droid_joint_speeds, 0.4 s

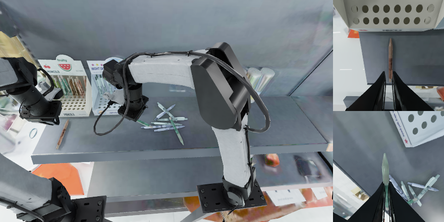R joints 47 118 94 -60 1 -13, 288 54 72, 9 7 -99, 86 -51 4, 9. L joints 17 93 62 -52 0 19, 290 343 76, 12 5 -99, -3 -100 -5, 15. Camera -84 -1 565, 62 -11 -77, -11 -99 5

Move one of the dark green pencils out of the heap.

[0.01, 0.26, 0.16, 0.00, -0.01, 0.81, 1.00, 0.01, 0.00, -0.01, 0.00, 0.01, 0.01, 0.86]
